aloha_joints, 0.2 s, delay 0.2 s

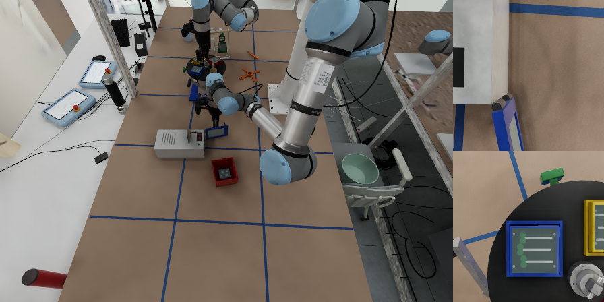R joints 40 -24 86 -115 116 77, 517 21 282, 0 0 -100, -30 -96 0, 67. L joints -40 -109 -104 -97 -117 -63, 444 305 81, 0 0 -100, 4 -100 0, 0. Camera 377 1107 1048, 1 -55 -83, -100 -3 1
[-0.699, -1.895, -1.820, -1.686, -2.040, -1.096, 0.00, 0.706, -0.427, 1.498, -2.002, 2.032, 1.335, 0.76]

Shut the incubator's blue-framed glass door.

[-0.705, -1.825, -1.854, -1.721, -2.046, -1.089, 0.00, 0.706, -0.427, 1.498, -2.002, 2.032, 1.335, 0.76]
